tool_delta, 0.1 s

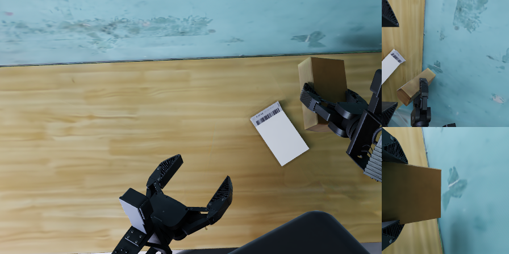R 287 984 304, -25 68 69, 95 32 3, 82. L 36 886 132, 56 27 78, 80 -43 -42, 108. Camera 1073, 0 98 22, 100 0 0

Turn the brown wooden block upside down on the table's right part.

R505522502487502486478 L500507497501499506499
